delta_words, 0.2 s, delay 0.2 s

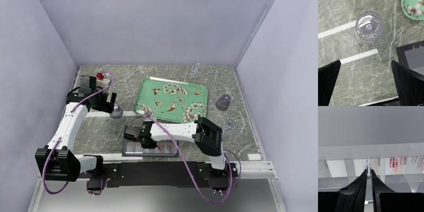R -37 899 300, 5 93 35, 100 -4 -3, 7. L -274 780 466, 15 83 54, 96 1 -29, 86. Camera 948, 1 86 52, 100 -1 0

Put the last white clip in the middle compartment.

R left 4 up 2 away 3 tipaway 3 ccw 1 tipleft 1 close 6 L right 0 tipaway 0
